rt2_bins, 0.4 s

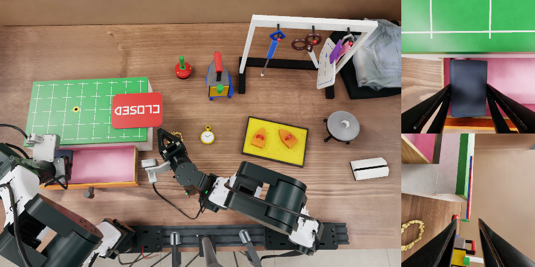R 287 143 115, 84 52 -11, 10 6 99, 35. L 214 449 70, 38 3 -92, 3 -100 -2, 57. Camera 25 35 903, 32 0 -95, -2 -100 0

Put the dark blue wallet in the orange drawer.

0 128 128 128 128 128 128 162 128 128 118 127 128 128 146
